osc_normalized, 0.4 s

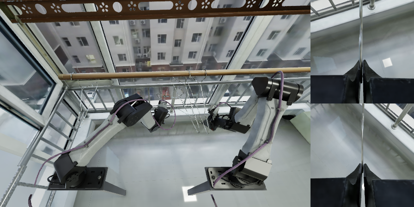R 337 -312 -131, 58 66 -48, 76 -65 2, 3. L 426 -32 -204, 81 -19 -56, -25 -97 -4, 2. Camera -80 -3 587, 63 1 -78, 0 -100 -1

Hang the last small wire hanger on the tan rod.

[0.008, -0.001, -0.036, 0.000, -0.014, 0.014, 1.00, 0.000, 0.000, 0.000, 0.000, 0.000, 0.000, 1.00]
